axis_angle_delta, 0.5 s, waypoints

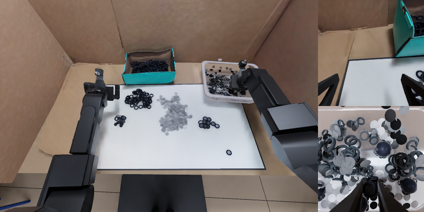R 654 -381 47, 37 -4 -93, -10 -100 0, 23. L 614 282 105, 84 12 -52, 3 -98 -17, 99. Base. Camera 218 26 605, 50 -1 -87, -1 -100 0

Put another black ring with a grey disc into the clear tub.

right position: -0.2 0.1 0.1; rotation: 0.07 0.97 0.22 0.7; gripper: 4.1
left position: 0.0 0.0 0.0; gripper: 10.0
base: 0.0 0.0 0.0
